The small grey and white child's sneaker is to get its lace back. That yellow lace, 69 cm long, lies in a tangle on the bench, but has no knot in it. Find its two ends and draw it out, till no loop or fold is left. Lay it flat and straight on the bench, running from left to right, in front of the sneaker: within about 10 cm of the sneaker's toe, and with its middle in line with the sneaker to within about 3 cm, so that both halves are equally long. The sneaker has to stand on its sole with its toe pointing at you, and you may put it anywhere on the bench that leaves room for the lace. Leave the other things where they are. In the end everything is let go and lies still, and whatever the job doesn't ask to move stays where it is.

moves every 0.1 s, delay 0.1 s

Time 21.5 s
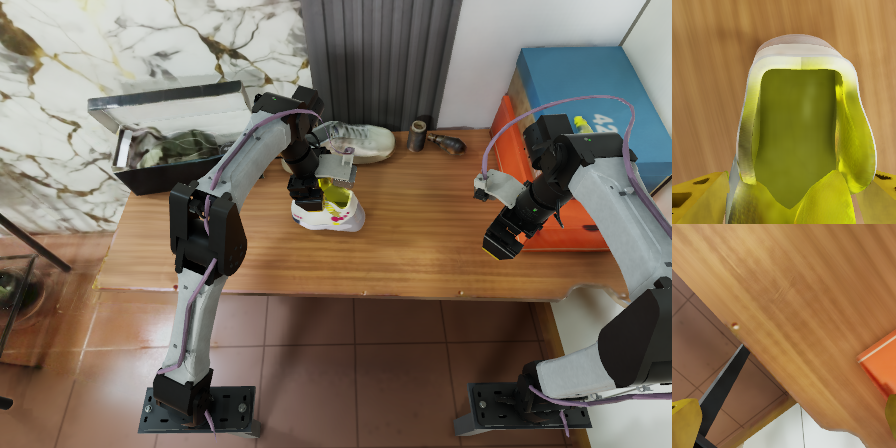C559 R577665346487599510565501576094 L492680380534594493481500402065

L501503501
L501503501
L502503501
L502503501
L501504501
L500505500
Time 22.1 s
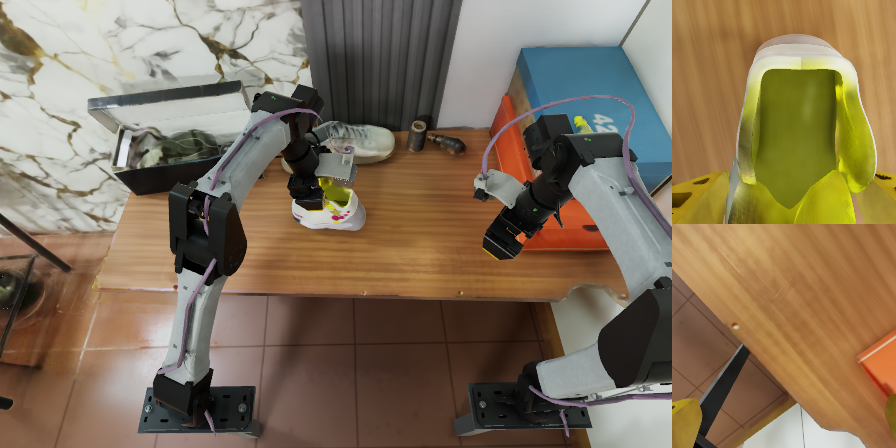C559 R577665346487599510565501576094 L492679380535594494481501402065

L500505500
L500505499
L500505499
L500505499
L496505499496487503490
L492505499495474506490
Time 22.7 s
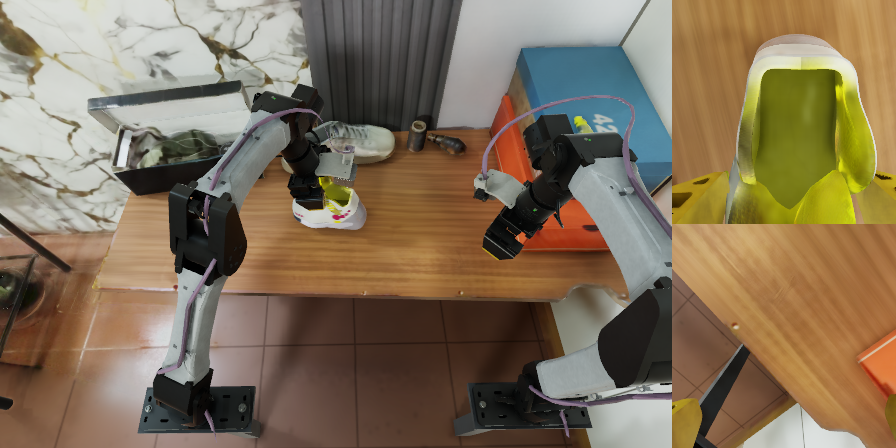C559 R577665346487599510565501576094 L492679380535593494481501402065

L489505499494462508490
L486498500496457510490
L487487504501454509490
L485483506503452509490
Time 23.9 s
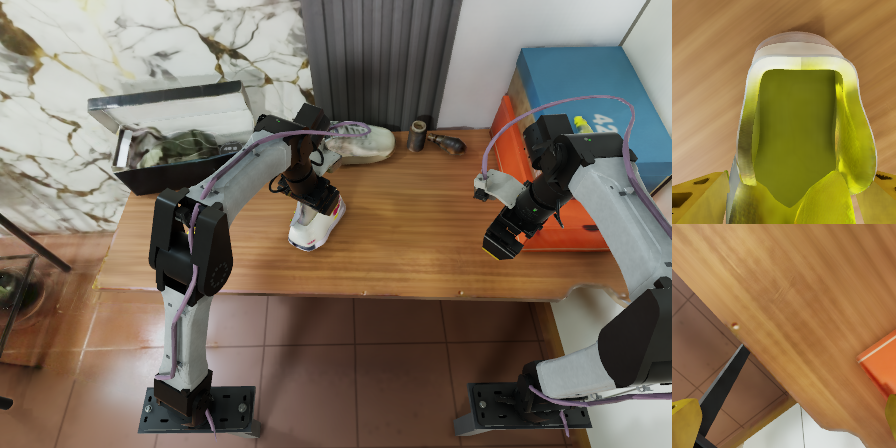C559 R577665346487599510565501576094 L484684377515598513586493450065

L480495510513452503490
L480499510514456503490
L482504510512468503490
L482508510510478505490
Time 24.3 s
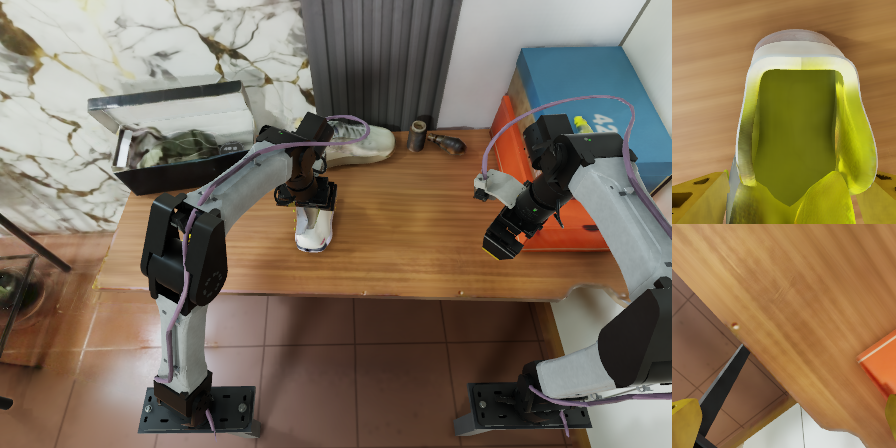C559 R577665346487599510565501576094 L483685376509597523599494487065

L480507510507486507490
L480507510506490508490
L479507510505492509490
L479506510505493510490
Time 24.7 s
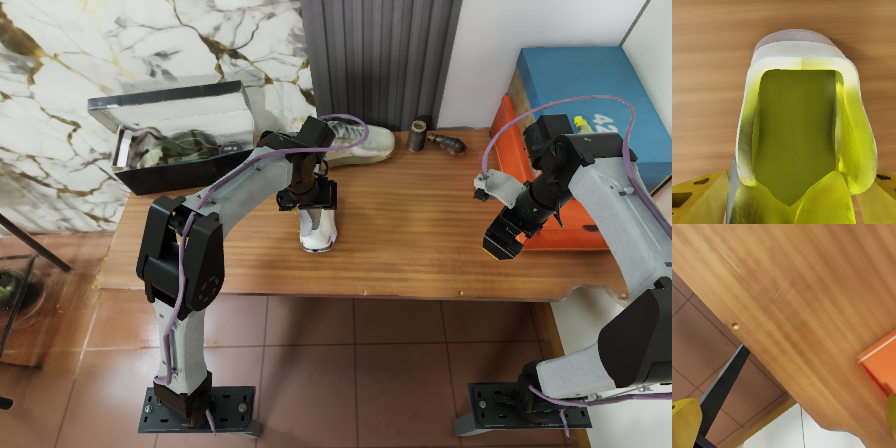C559 R577665346487599510565501576094 L483685376510596526600491497065

L479507510505494510490
L479506510505494510490
L479506510505494510490
L479506510505494510490
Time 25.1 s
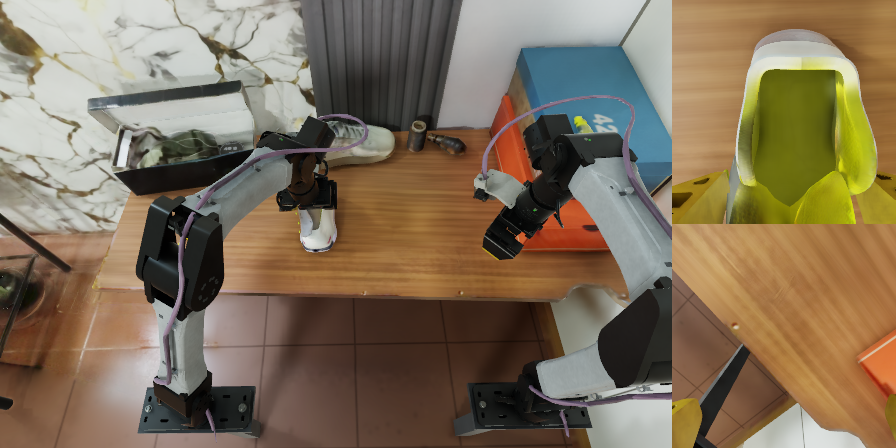C559 R577665346487599510565501576094 L483685376510596526600490498065

L479506510505495511490
L479506510505495511490
L479506510505495511490
L479506510505495511490
L479506510505495510490
L500500500500500500490
hold
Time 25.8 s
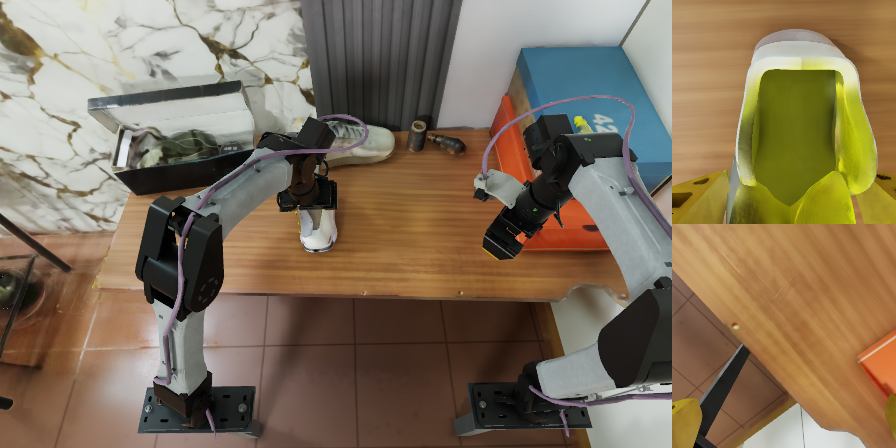C559 R577665346487599510565501576094 L483685376510596527600491498065

hold
hold
L499500501500500501530
L499500501500500500530
L499500501500500501525
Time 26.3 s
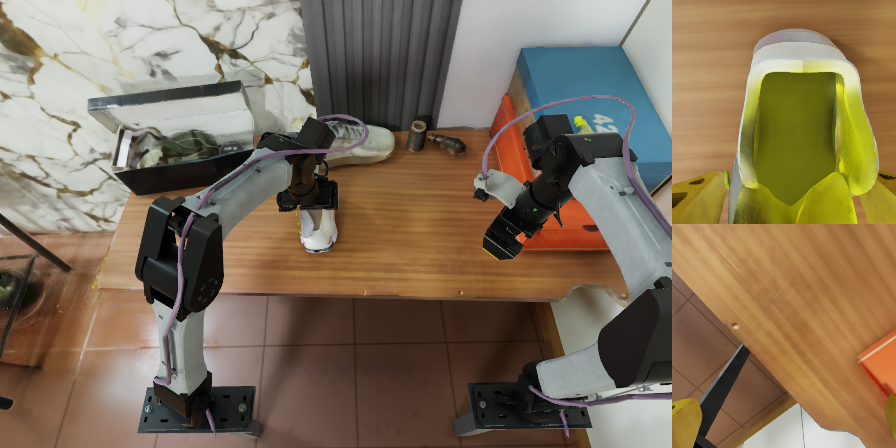C559 R577665346487599510565501576094 L483685376510596527600490498068

hold
hold
hold
L499483494
L498465488
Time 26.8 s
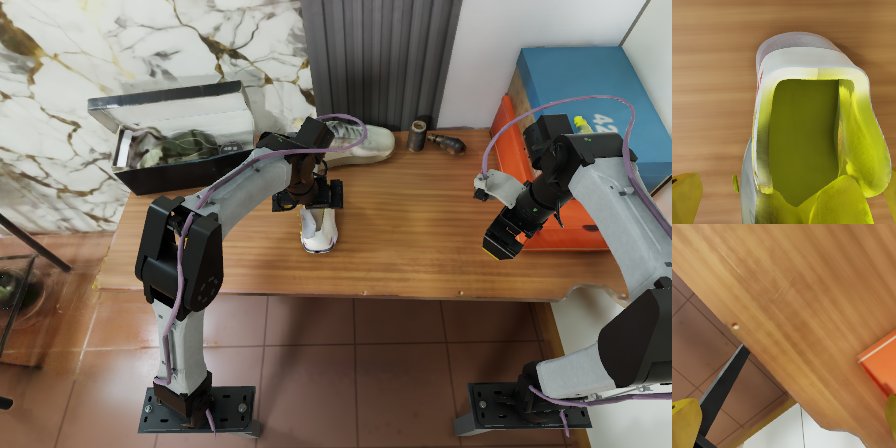C559 R577665346487599510565501576094 L483685376509596527600491499093

L494447485
L489435482
L470433480502501500500
L452437478501502501500
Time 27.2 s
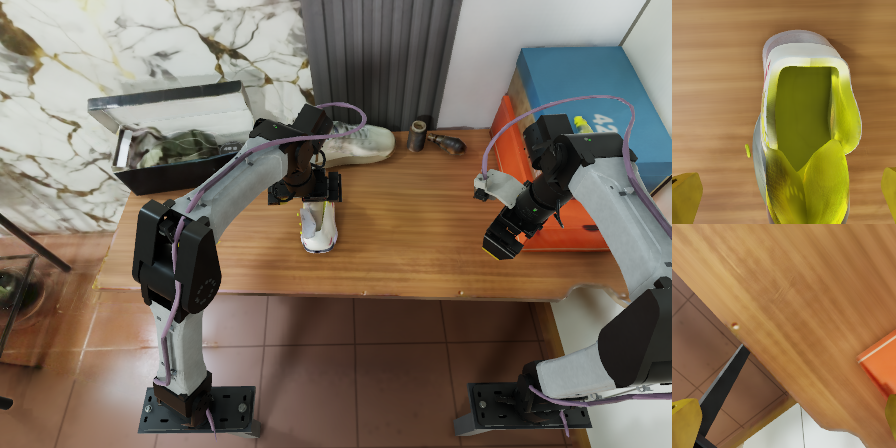C559 R577665346487599510565501576094 L482675375509596526600491499093

L443456479499504503500
L445473481497507503500
L454485481496510503500
L469491482496511502500
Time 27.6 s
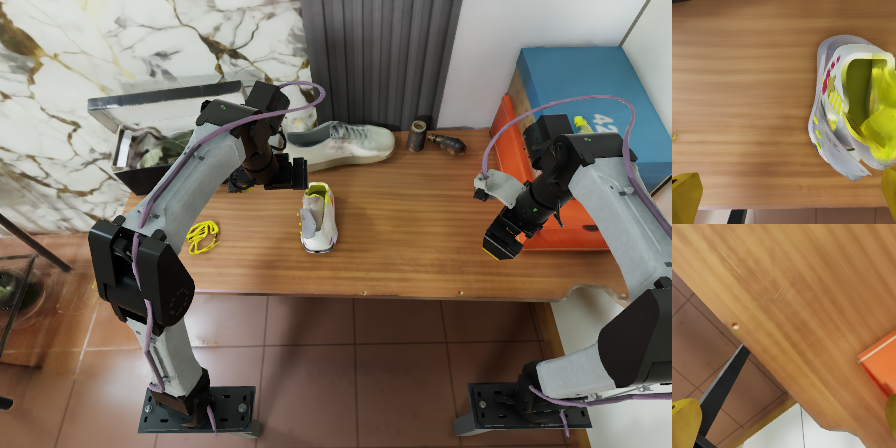C559 R577665346487599510565501576094 L464662372506596526600494500093

L469493482496511502500
L467492482497511502500
L461491482497511502500
L468490484498510501500
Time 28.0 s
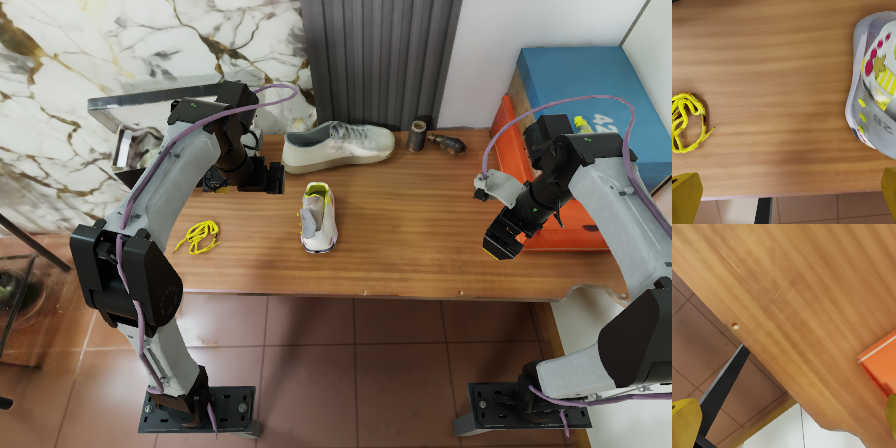C559 R577665346487599510565501576094 L454663371505598522600497494093

L468490484498511501500
L468491483498512501500
L463492482497512501500
L469491483498510501500
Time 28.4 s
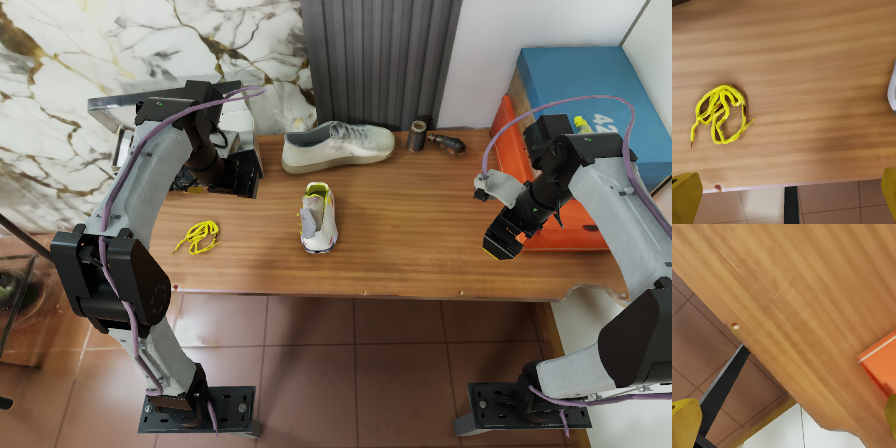C559 R577665346487599510565501576094 L439662369502598518599500487093

L471491483498511501500
L470491483498511501500
L465491483498512501500
L470490485498510501500
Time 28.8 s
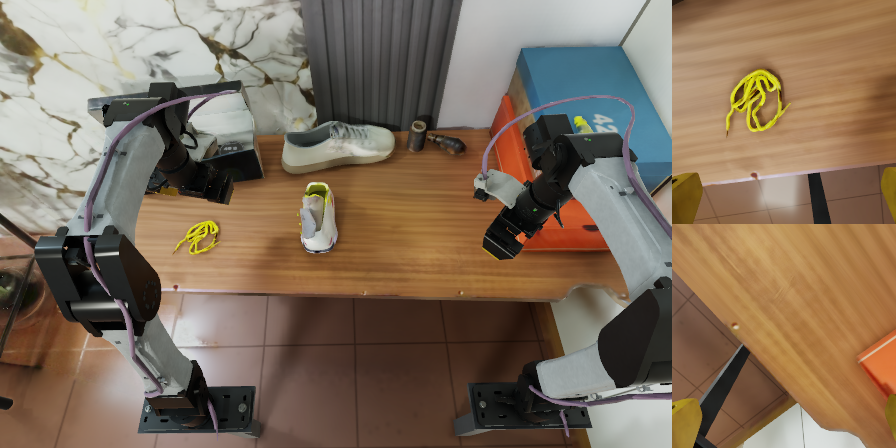C559 R577665346487599510565501576094 L429662367501599515598502481093

L471491486498511501500
L470493488498512501500
L465495488498512501500
L472497490498509500500
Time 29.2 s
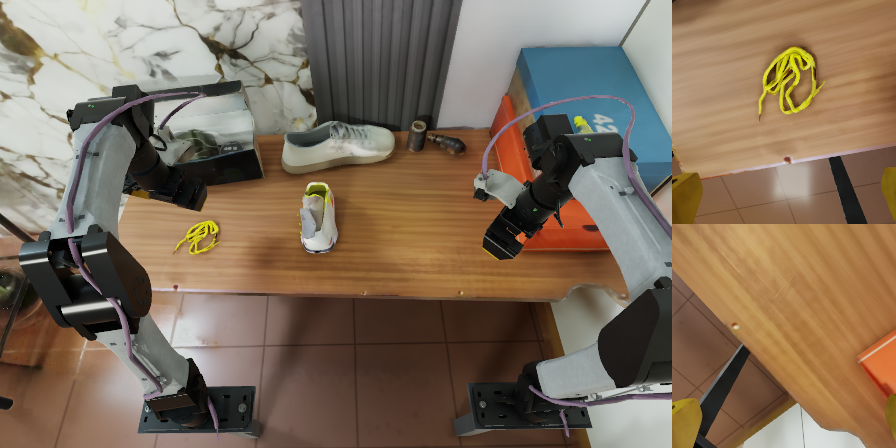C559 R577665346487599510565501576094 L415662364499599511597504474093

L478510492496509500500
L483523494495509499500
L485527495495508499500
L489536495495506498500
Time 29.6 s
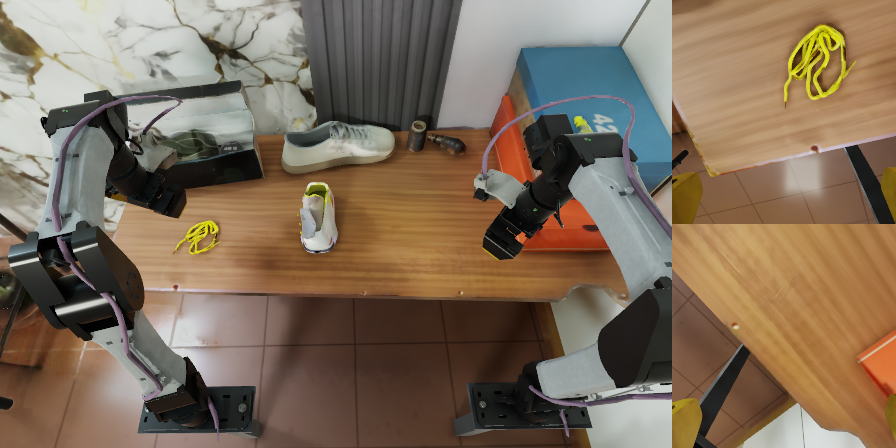C559 R577665346487599510565501576094 L406665362499600508595504469093

L494540498496505498500
L499533500498504499500
L500533502499503499500
L500531503500502499500
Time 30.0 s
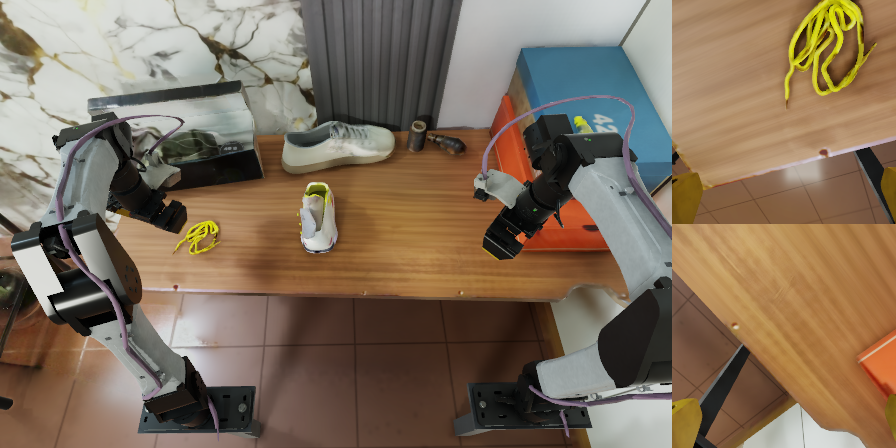C559 R577665346487599510565501576094 L404676361500600502594500465093

L501531502499501499500
L501523501
L501519501
L501516500500501499500
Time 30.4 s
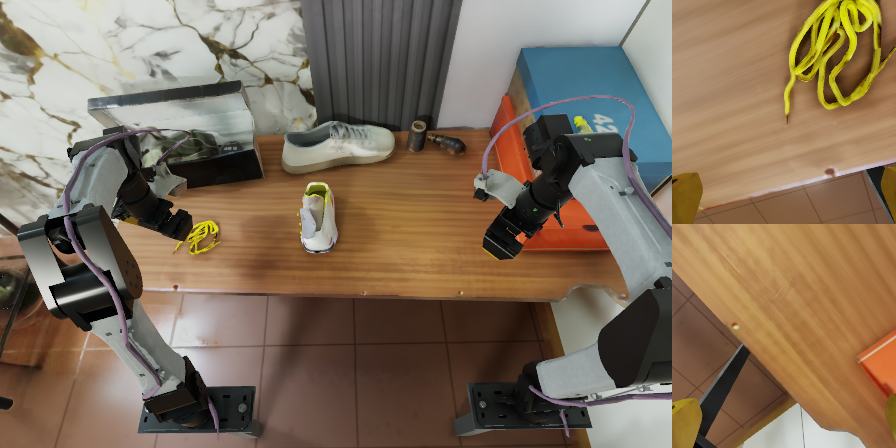C559 R577665346487599510565501576094 L404685361501600501594500465093

L502516499
L502516498498501498500
L502514498
L502513497
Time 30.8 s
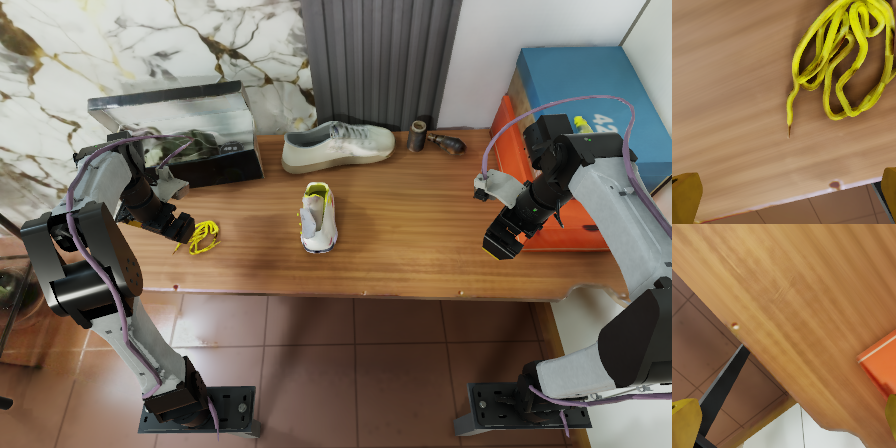C559 R577665346487599510565501576094 L403688362501600501594500465093

L503512496
L503512495
L502511496498501498500
L502509496
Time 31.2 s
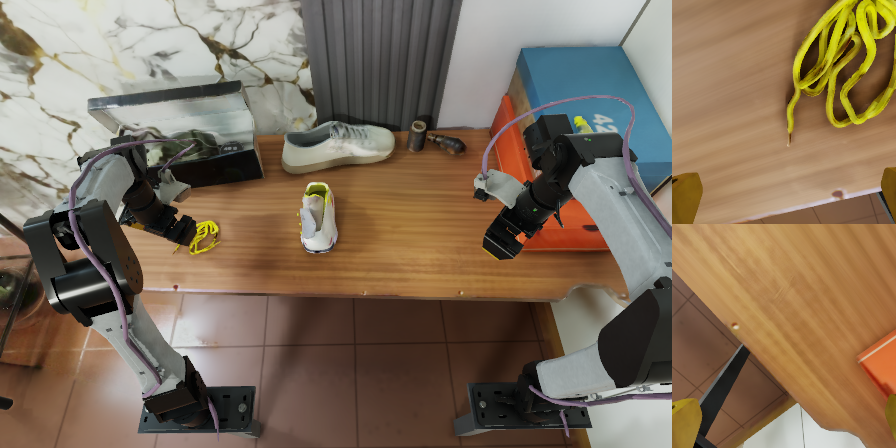C559 R577665346487599510565501576094 L403691362501600501594499465093

L502506496
L502503496
L502502496
L503502496
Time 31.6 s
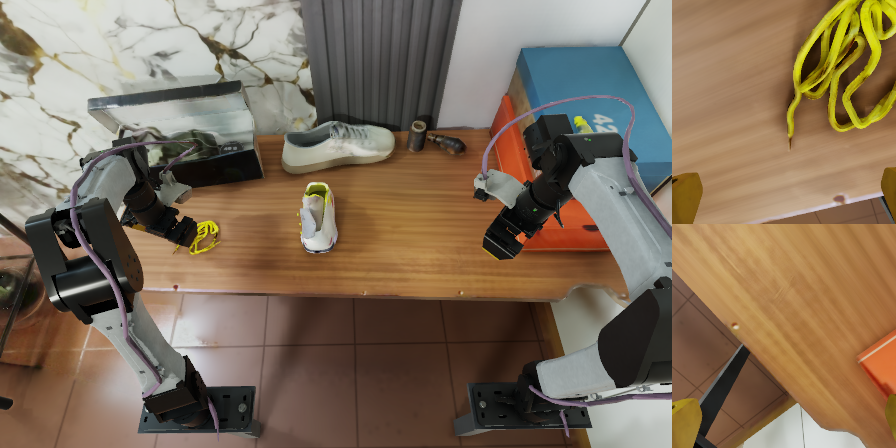C559 R577665346487599510565501576094 L403693362501600500594499465093

L503502496
L503502496
L502502496
L502501497
L502501498
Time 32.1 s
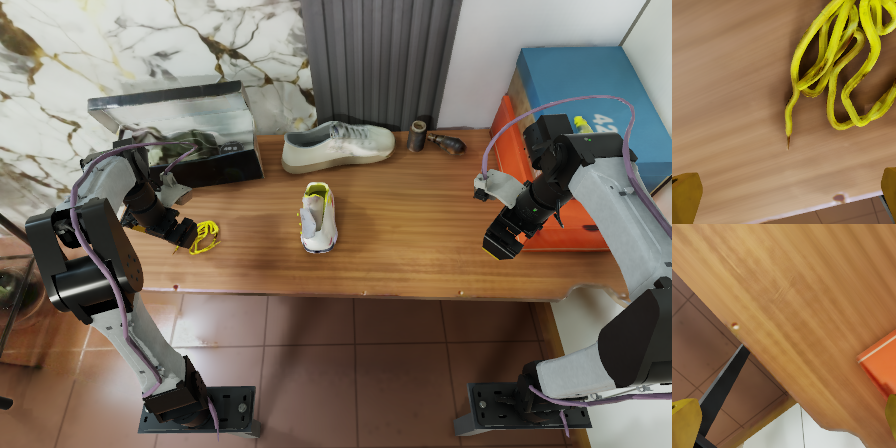C559 R577665346487599510565501576094 L403693361501600499593498464093

L502500499
L502500499
hold
hold
